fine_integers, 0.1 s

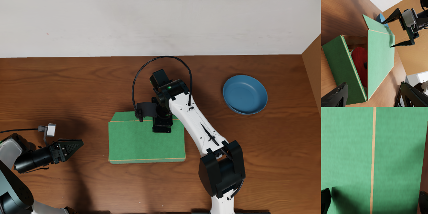R 365 -32 128, -1 27 -96, 100 3 -1, 89. L 273 247 154, 42 -88 -22, -36 -38 85, 54. Camera 78 -32 896, 41 -2 -91, -2 -100 1
36504,-3165,12825,-20451,-20982,-2740,8948,27287,24742,15399,18421,-657,6820,5438

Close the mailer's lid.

36503,-3165,12825,-20452,-20982,-2749,8962,28036,23238,14690,18427,-669,6816,5506
